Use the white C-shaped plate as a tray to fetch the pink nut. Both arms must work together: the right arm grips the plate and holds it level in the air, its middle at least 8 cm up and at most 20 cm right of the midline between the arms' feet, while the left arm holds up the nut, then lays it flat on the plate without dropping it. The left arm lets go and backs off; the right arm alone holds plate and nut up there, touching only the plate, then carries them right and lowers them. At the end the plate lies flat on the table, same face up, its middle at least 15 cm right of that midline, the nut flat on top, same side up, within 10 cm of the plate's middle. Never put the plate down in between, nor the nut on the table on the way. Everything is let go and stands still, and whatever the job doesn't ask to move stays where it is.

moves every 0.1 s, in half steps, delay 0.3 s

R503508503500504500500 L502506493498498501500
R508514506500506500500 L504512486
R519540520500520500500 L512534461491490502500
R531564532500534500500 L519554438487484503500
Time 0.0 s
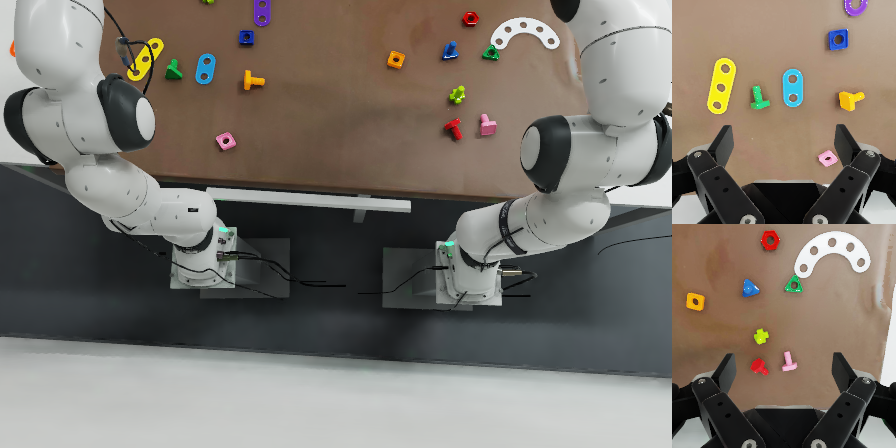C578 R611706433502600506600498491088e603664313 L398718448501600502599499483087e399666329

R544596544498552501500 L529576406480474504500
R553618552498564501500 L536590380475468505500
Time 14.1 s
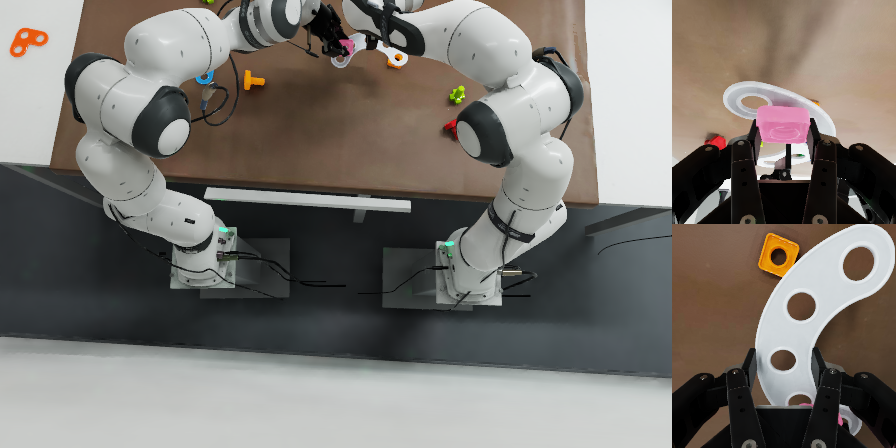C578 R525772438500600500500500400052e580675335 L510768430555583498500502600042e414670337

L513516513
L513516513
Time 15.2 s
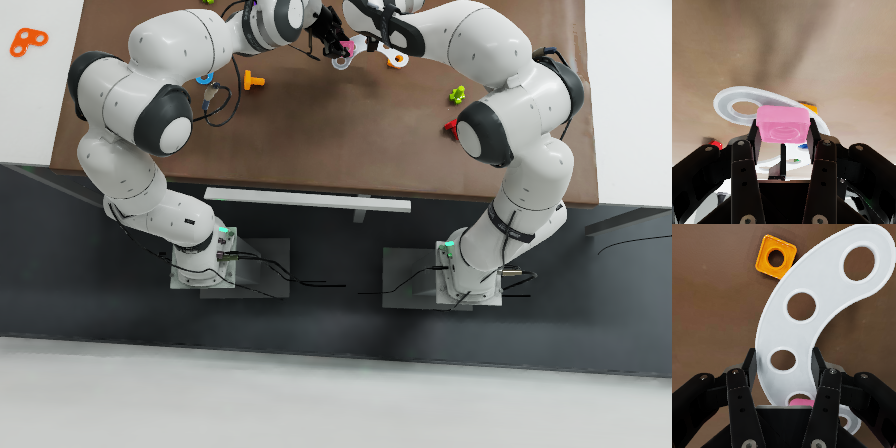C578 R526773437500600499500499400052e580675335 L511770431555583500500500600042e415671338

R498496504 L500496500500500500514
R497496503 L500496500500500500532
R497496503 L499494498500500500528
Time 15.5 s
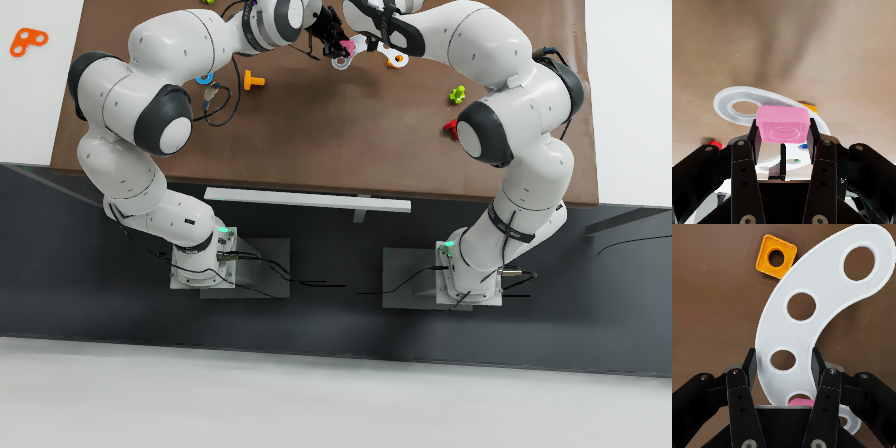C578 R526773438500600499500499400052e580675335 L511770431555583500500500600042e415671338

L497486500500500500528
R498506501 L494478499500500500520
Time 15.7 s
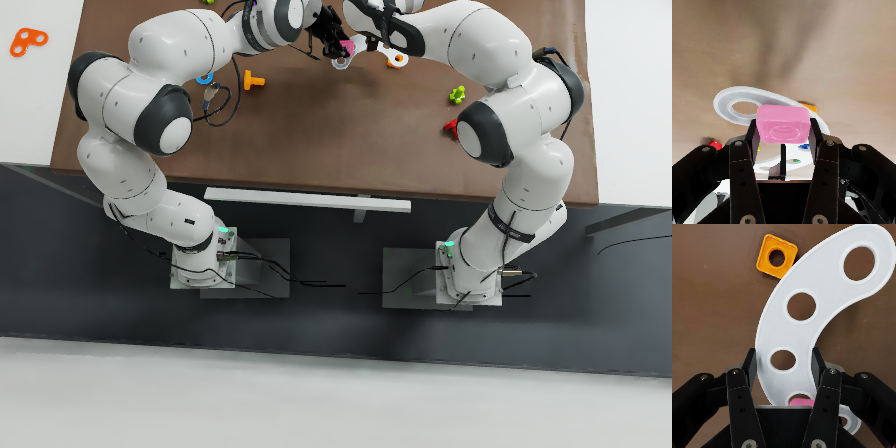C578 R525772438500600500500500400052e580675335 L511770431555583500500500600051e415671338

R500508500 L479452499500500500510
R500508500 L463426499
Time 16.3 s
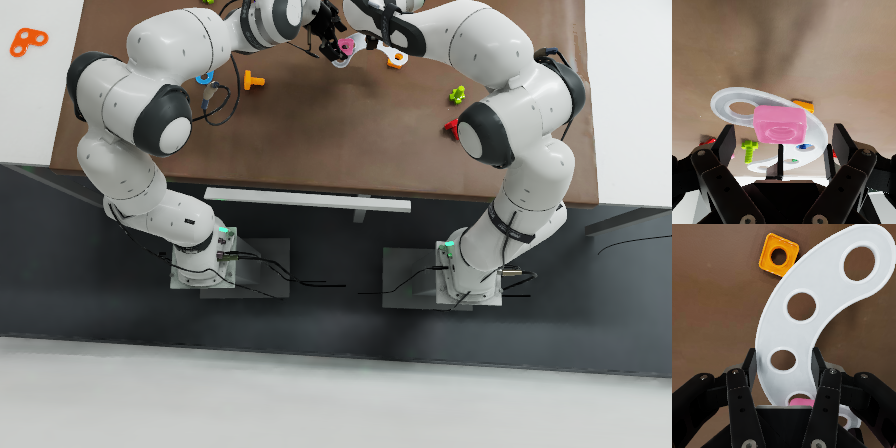C578 R525771438500600500500500400052e580675335 L509766432556583500499500600084e414670337

L379438472
L399456469
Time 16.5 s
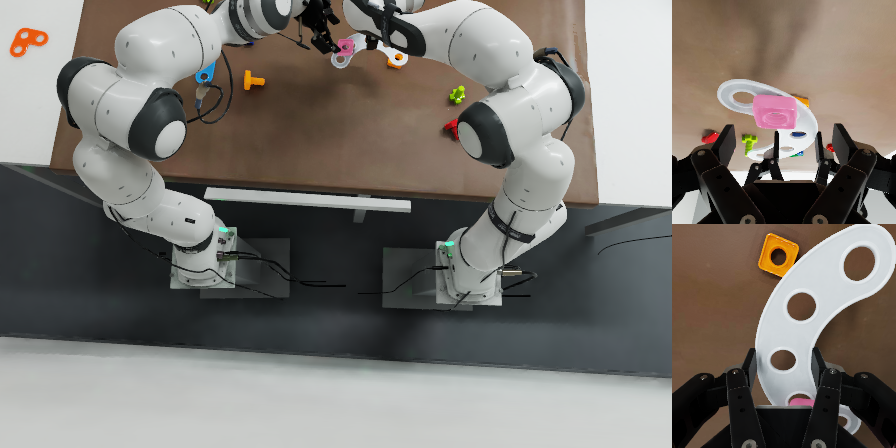C578 R525772438500600500500500400052e580675335 L501759434556583500499500600084e411668333

L432470468
R498496501 L455480467
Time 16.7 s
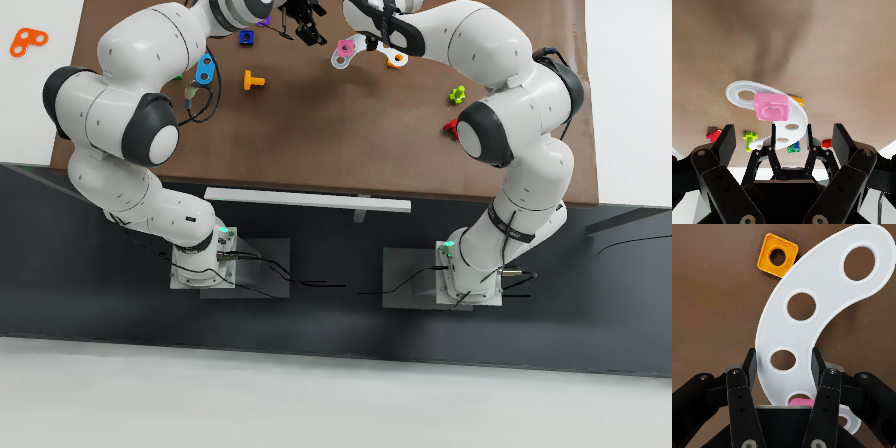C578 R525772438500600500500500400052e580675335 L492754435556583500499500600084e409667329

L472484469
L480486470
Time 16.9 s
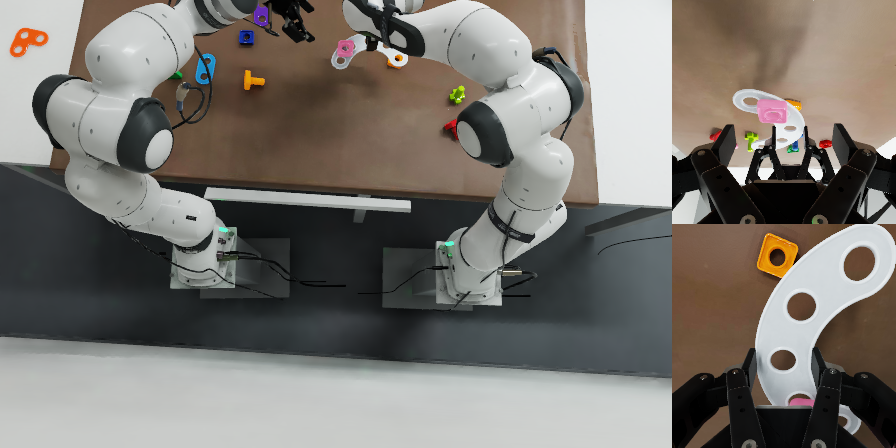C578 R525772438500600500500500400052e580675335 L487752434556583501499500600084e407666326

L482486471
L483484473
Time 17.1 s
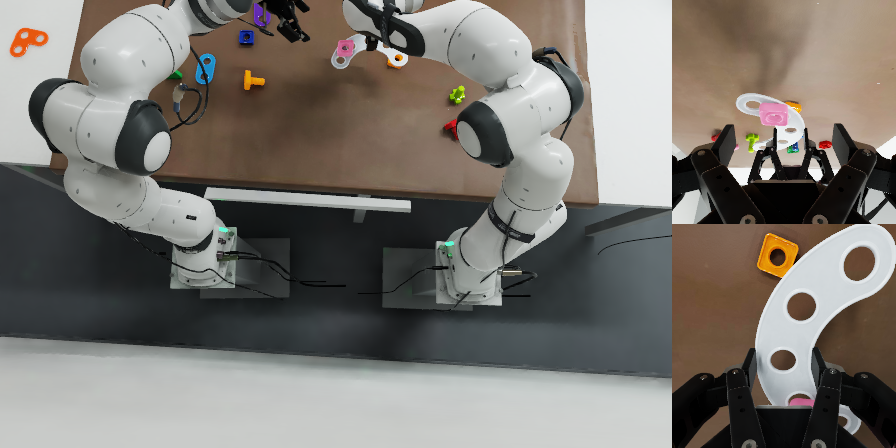C578 R525772438500600500500500400052e580675335 L485752434555583501499500600084e407666326

L483484476
L486486483
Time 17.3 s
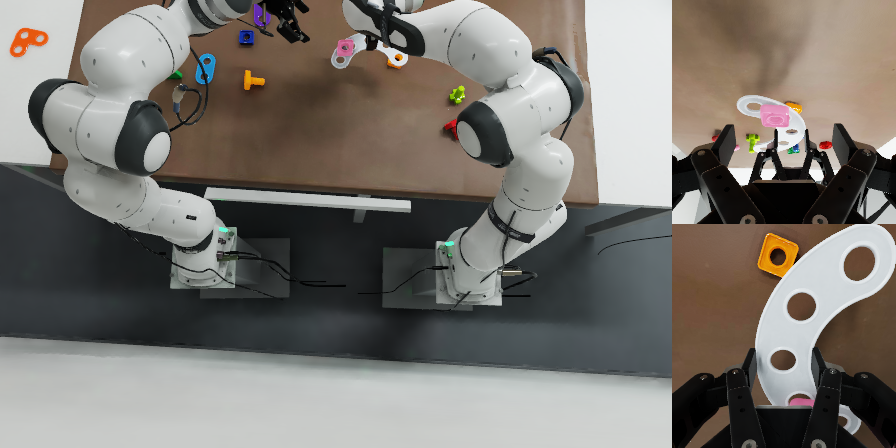C578 R525772438500600500500500400052e580675335 L485752433555583500499500600084e407665325

L491492489
L497500497
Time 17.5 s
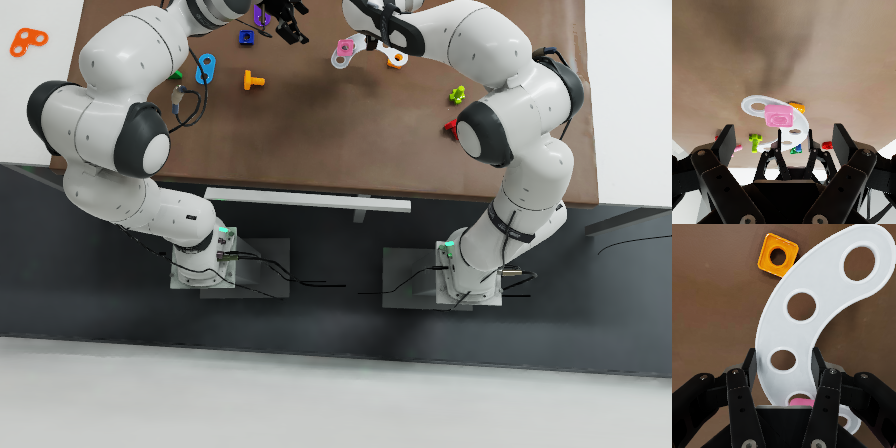C578 R525772438500600500500500400052e580675335 L484751432555583500500501600084e406665323

L501504502
L504504505
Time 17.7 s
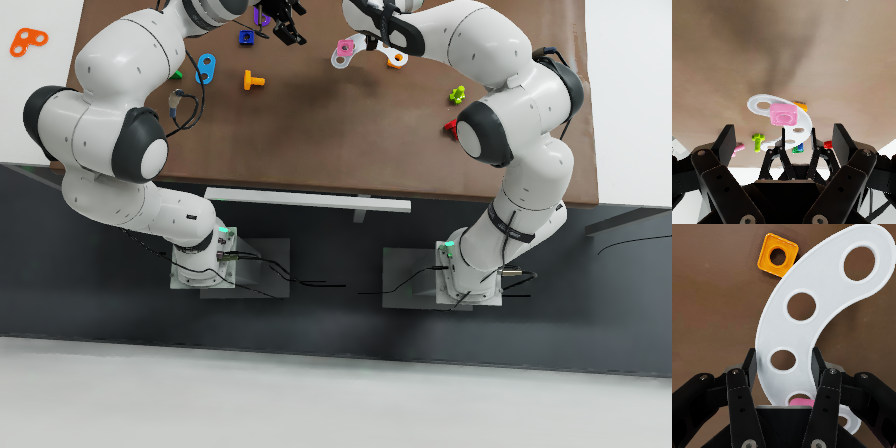C578 R525772438500600500500500400052e580675335 L483749430555584500500500600084e406665321

L505504506
L505502509
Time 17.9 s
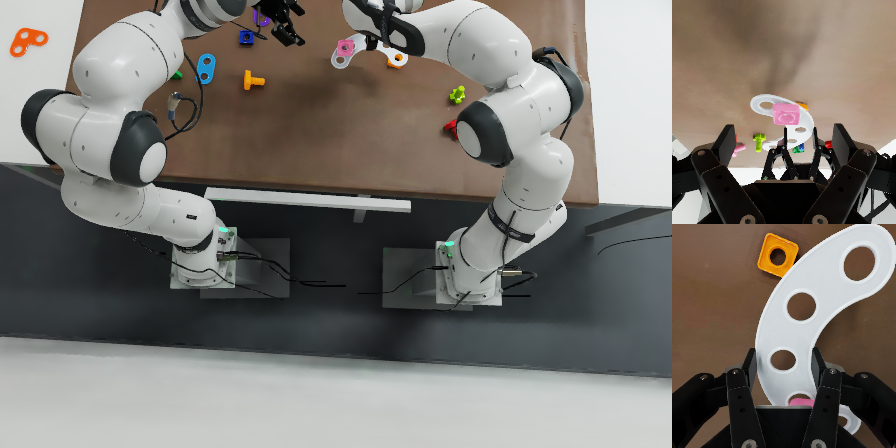C578 R525772438500600500500500400052e580675335 L483750429555584500500500600084e406665320

L505502509
L505502509
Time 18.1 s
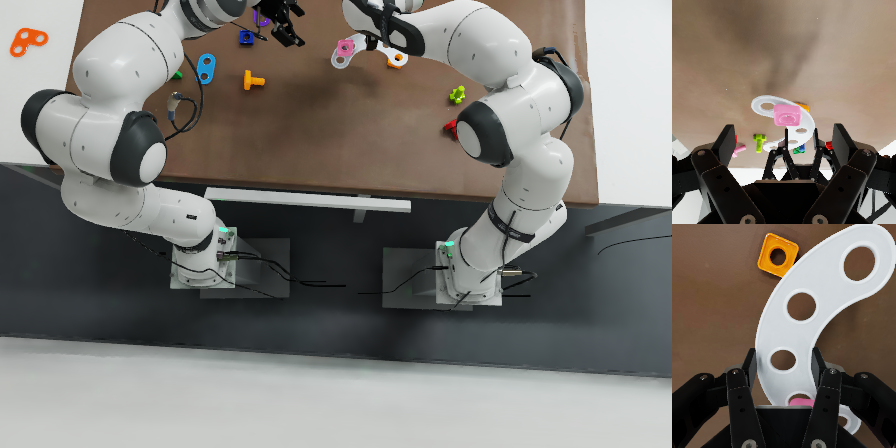C578 R525772438500600500500500400052e580675335 L482750429555584500500500600084e406665321

L506502508
L506502508
L506502508
L506502508
L506500508
L506498508
L505498506
L504498505
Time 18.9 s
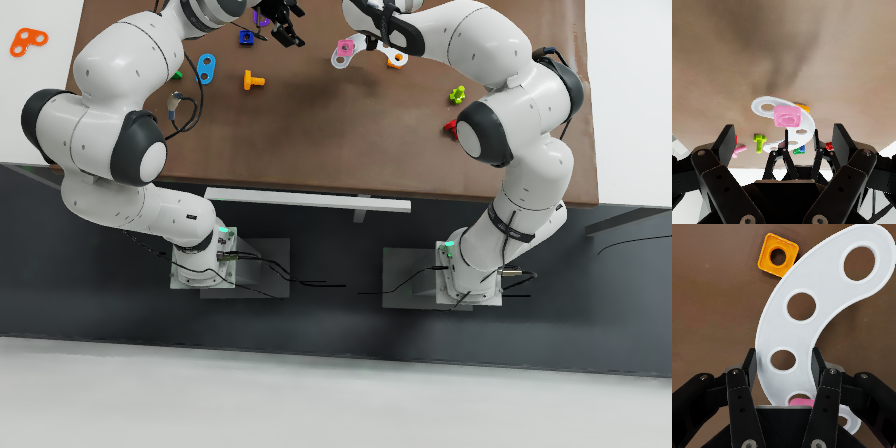C578 R525772438500600500500500400052e580675335 L483750430555584499500501600084e406665321

hold
hold
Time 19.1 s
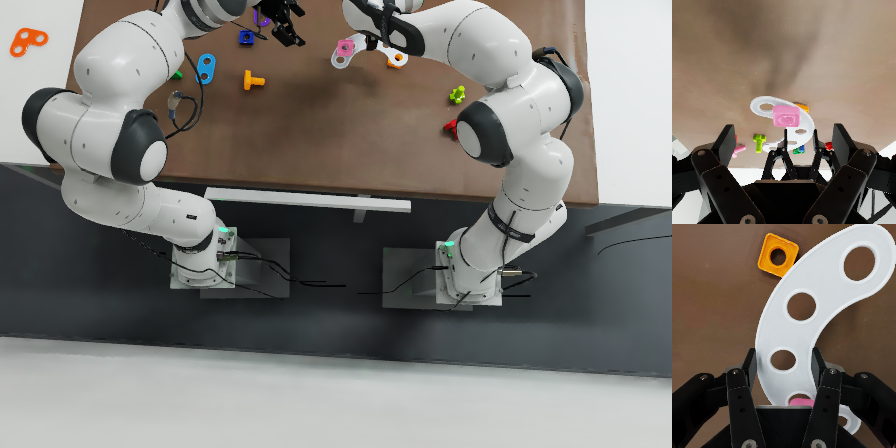C578 R525772438500600500500500400052e580675335 L483750430555584500500501600084e406665321

hold
hold
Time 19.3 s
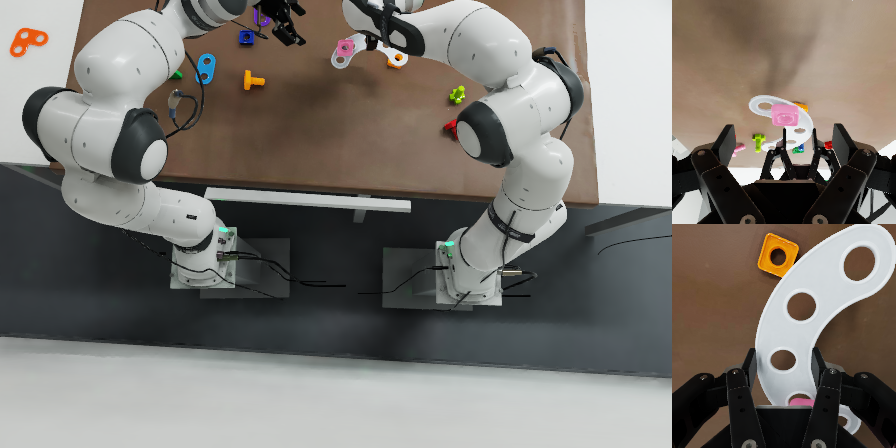C578 R525772438500600500500500400052e580675335 L483750430555583500500501600084e406665322

R503502495
R505502488
R516506463
R529510440
R545516406
R557514381
R566512363
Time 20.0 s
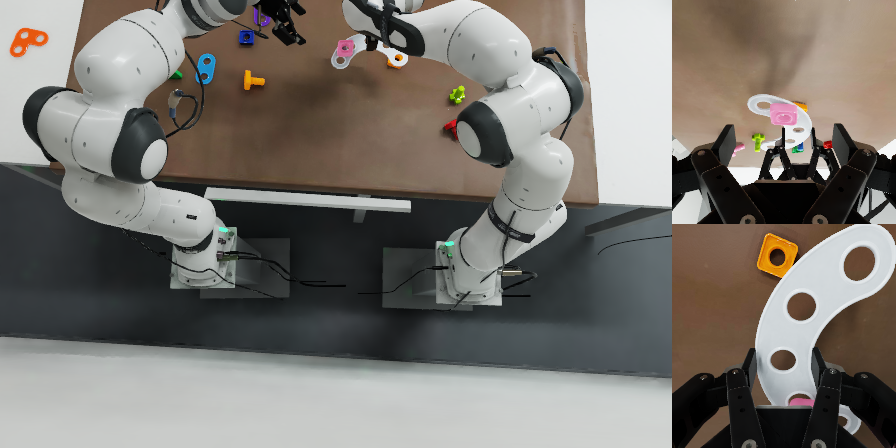C578 R526773437501600499500499400052e580675335 L483750431555583500500500600084e406665322

R571510354505502503490
R573510350505502503490
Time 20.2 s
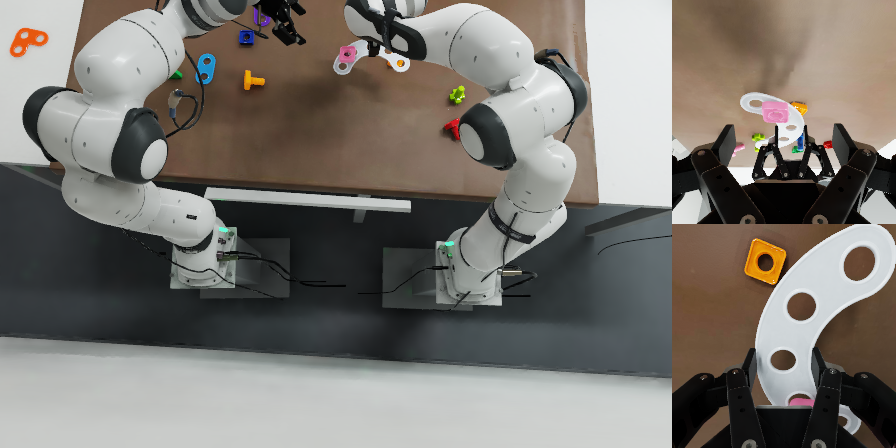C578 R528775431501600497501497400052e582673331 L483750431555583500500500600084e406665322

R572512351507502502490
R570516352507502502490
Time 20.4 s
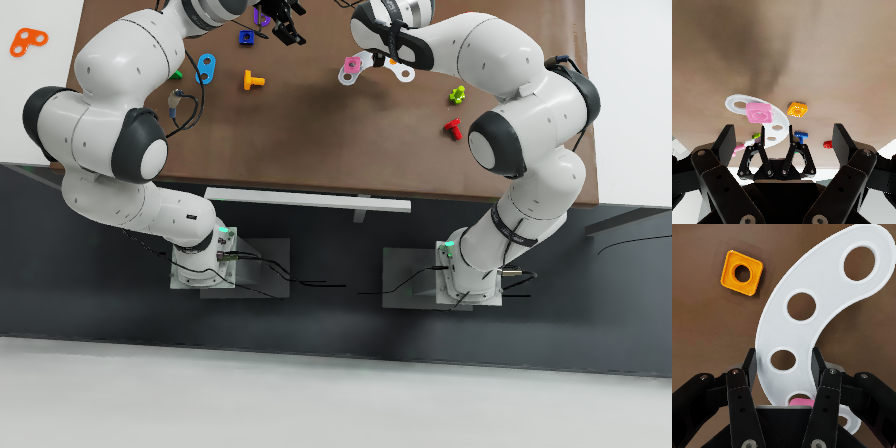C578 R532776423501600497501497400052e586669325 L483750431555583500500500600084e406665322

R569516353507502502490
R567522355507502502490
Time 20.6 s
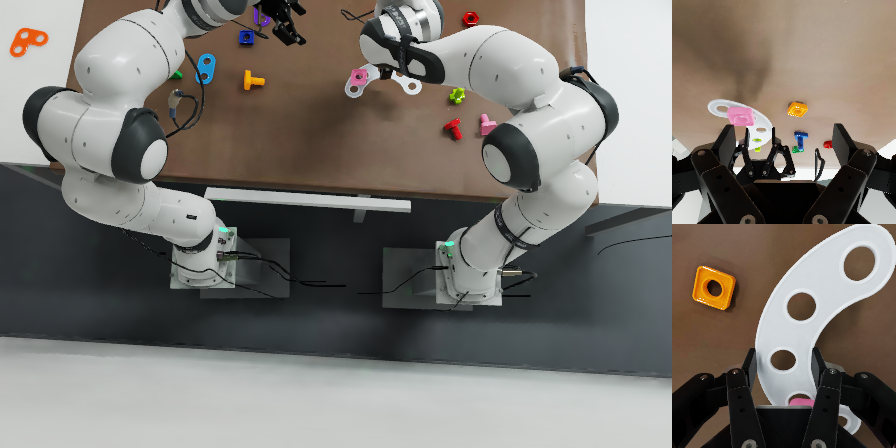C578 R537777414501600497501497400052e590666318 L483750431555583500500500600084e406665322

R566524356508502501490
R563538363508502501490
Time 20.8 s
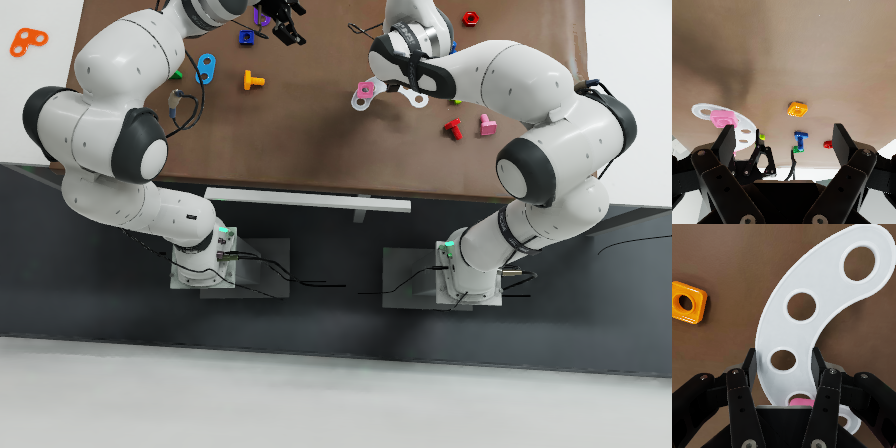C578 R541779405500600496501496400052e594664311 L483750431555583500500500600084e406665322

R560550368508502501490
R549566393508502501490
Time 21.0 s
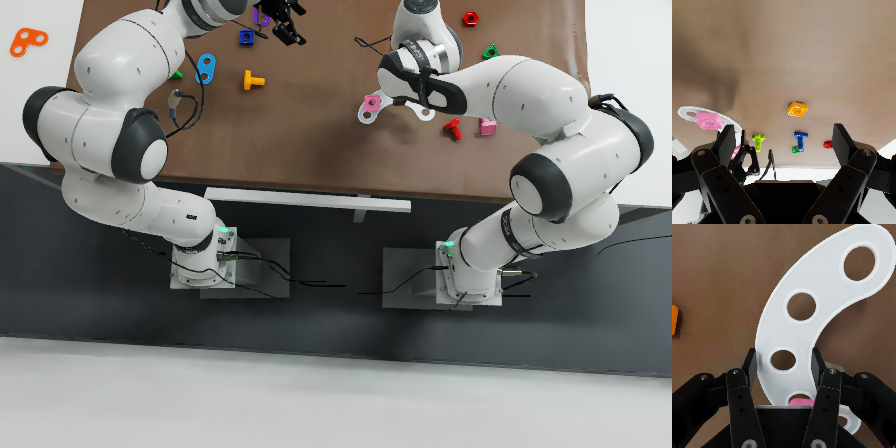C578 R546781396500600496501496400052e598663304 L483750431555583500500500600084e406665322

R540578413508502501490
R526572443508502501490
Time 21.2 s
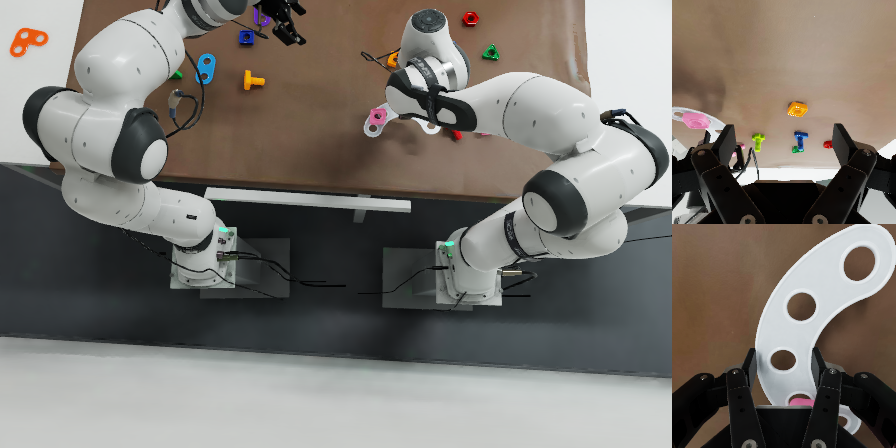C578 R549784387500600496501496400052e602662298 L483750431555583500500500600084e406665322

R515564462508504501490
R507542476507504499490
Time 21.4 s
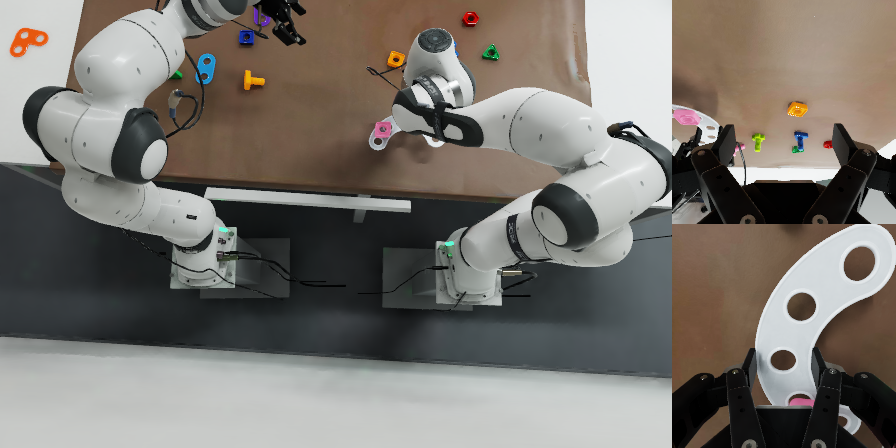C578 R553789381500600497501497400052e603662295 L483750431555583500500500600084e406665322

R503528485506502501490
R501520489
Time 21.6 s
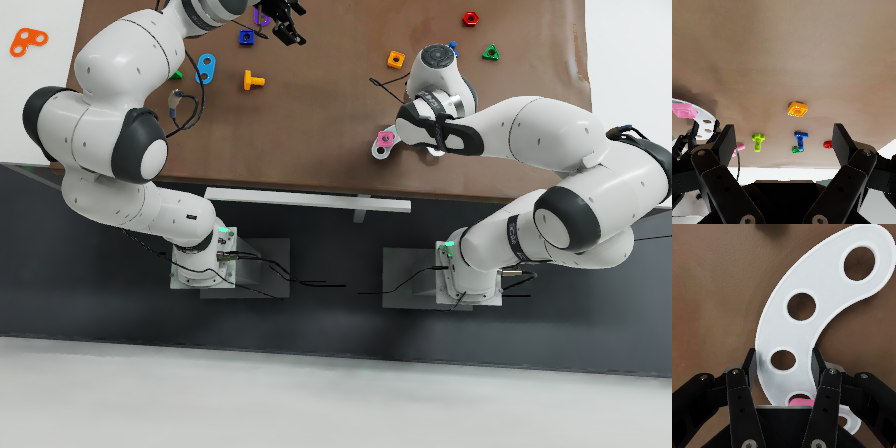C578 R554794378500600498501498400052e604662295 L483750431555583500500500600084e406665322

R500516490
R501516489
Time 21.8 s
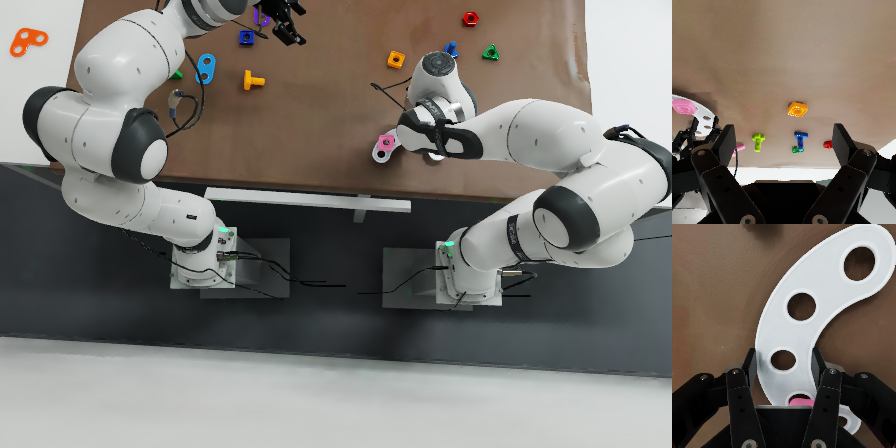C578 R554796377500600498501498400052e603662295 L483750431555583500500500600084e406665322

R501518489
R501518489
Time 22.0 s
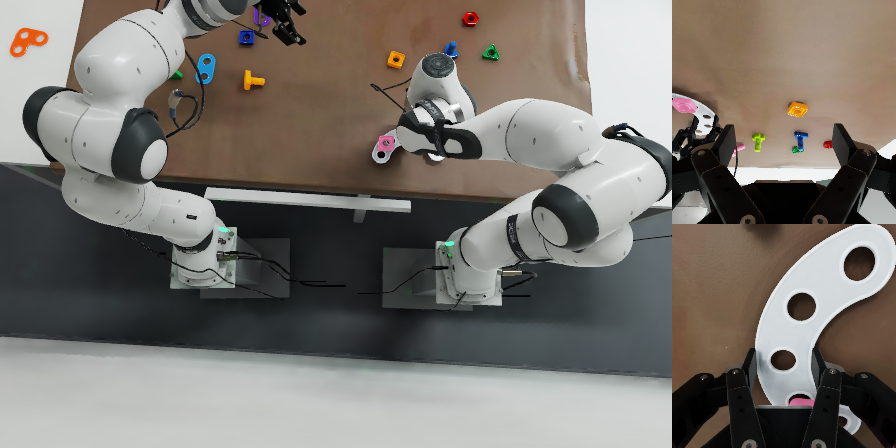C578 R554797378500600498501498400052e603662296 L483750431555583500500500600084e406665322

R501518489
R501518489
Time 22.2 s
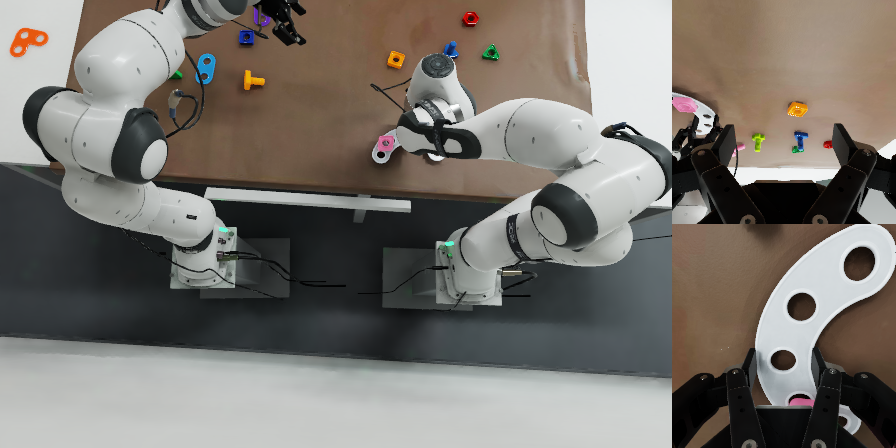C578 R554797378500600498501498400052e603662296 L483750431555583500500500600084e406665322

R501516486
R501516486
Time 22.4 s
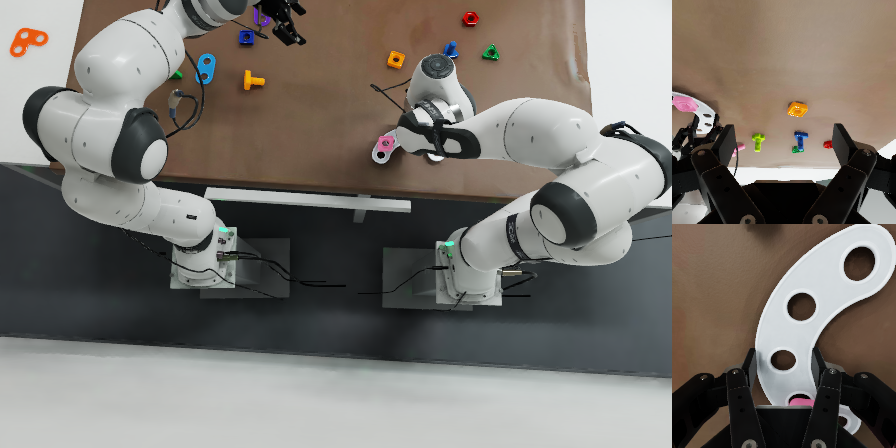C578 R554798378500600498501498400052e602662297 L483750431555583500500500600084e406665322

R501516486
R500516487
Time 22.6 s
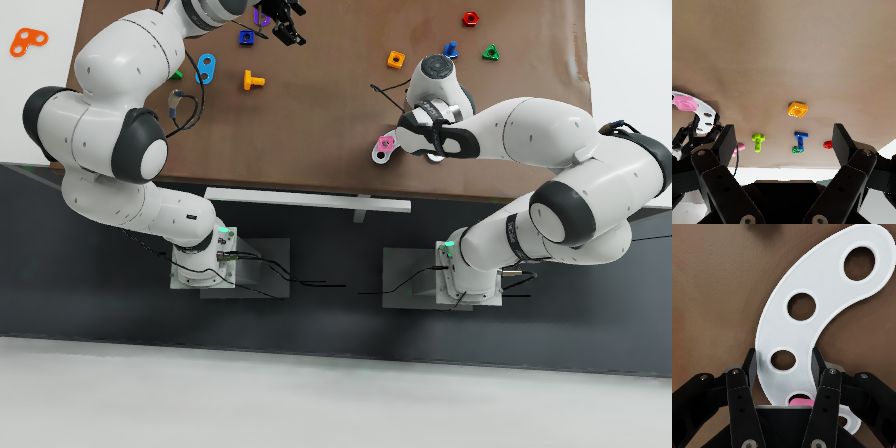C578 R554799378500600498501498400052e602662297 L483750431555583500500500600084e406665322

R500516487
R500512487503502500514
